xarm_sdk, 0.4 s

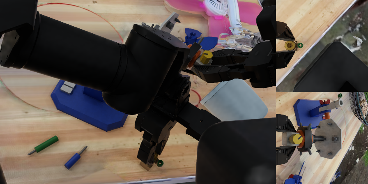R 444 -171 180, 48 49 -73, 71 -70 0, 30. L 294 -50 65, -11 -13 -98, -67 74 -2, 24. Camera 4 201 850, 48 -26 -84, -16 -96 21
right.set_servo_cartesian([443.7, -170.6, 179.9, -180.0, -43.2, 45.5])
right.set_gripper_position(236)
left.set_servo_cartesian([294.0, -50.1, 65.2, -178.8, -9.9, -137.9])
left.set_gripper_position(188)

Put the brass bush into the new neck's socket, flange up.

right.set_servo_cartesian([443.5, -170.6, 179.7, -180.0, -43.2, 45.4])
right.set_gripper_position(139)
left.set_servo_cartesian([296.9, -51.1, 98.2, -178.5, -9.9, -137.6])
left.set_gripper_position(92)
